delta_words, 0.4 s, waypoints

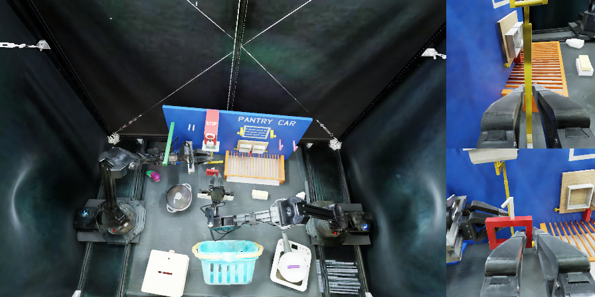R 23 1077 406, 6 2 100, 100 8 -6, 6. L -7 1112 510, 99 5 12, 12 8 -99, 7. Camera 1244, 4 89 45, 100 -5 0

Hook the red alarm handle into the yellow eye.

R left 1 up 15 away 19 tipaway 5 ccw 6 tipright 5 close 6 L left 6 down 13 near 1 tipnear 1 tipleft 2 close 7
